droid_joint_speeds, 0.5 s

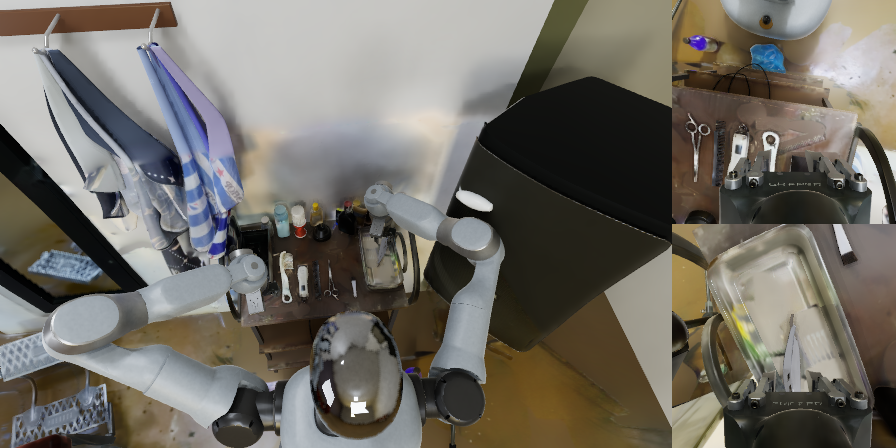R joints -144 -71 85 68 4 27 -67, 598 -184 69, 7 -13 -99, 36 93 -10, 36. L joints 93 40 -51 -130 -1 -15 50, 362 215 163, 21 -7 -98, -18 98 -11, 42. Camera -140 37 1277, 57 -3 -82, -6 -100 0

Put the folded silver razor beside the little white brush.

[-0.04, -0.02, -0.06, -0.01, -0.03, -0.05, 0.09, 0.64, 0.00, 0.00, 0.00, 0.00, 0.00, 0.00, 0.00, 0.58]
